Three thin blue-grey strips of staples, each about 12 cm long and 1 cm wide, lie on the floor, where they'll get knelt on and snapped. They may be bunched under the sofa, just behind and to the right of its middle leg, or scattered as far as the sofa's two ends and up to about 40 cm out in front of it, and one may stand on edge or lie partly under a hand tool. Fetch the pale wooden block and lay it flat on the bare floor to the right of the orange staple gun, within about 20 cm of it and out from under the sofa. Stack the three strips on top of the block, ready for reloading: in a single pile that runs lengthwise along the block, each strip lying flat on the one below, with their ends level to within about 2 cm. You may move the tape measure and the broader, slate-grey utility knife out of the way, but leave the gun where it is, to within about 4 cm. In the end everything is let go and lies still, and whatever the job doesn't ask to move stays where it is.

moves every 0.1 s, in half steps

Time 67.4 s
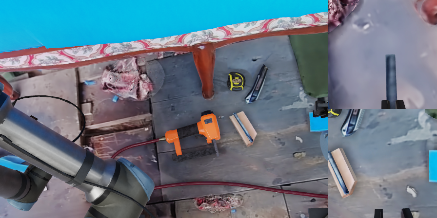C566 R569752341465593514594535498020 L319774344448579532547495588009

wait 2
L511492506
L542478522500502497492
L590458545499504496492
L638440561499508496492
L679428561499510496492
L712420547499510496492
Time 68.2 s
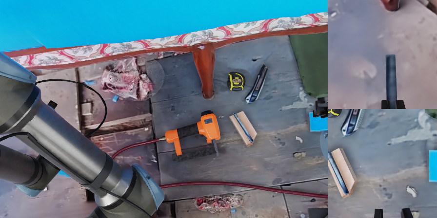C566 R569752341465593514594535498020 L346762355453581534551494586009

L733418525499512496492
L742420497499512499492
L733426467500514500492
L718434441501512501492
L687444423503512503492
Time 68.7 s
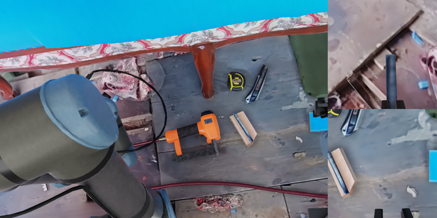C566 R569752341465593514594535498020 L399746350457582538559494580009

L655456417503512503492
L618468419503510503492
L583478434504508502492
L549488455
L521494481
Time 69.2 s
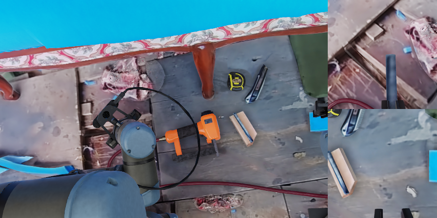C566 R569752341465593514594535498020 L421740335458580542565493576009

L506498495
hold
hold
hold
L509502510500502500492
L534512534499506499492
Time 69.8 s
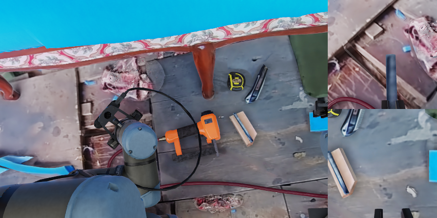C566 R569752341465593514594535498020 L422740336459580543565493576009

L574528565496512496492
L620548588493518493492
L663572597490524493492
L704596589489528494492
L736622568487528495492
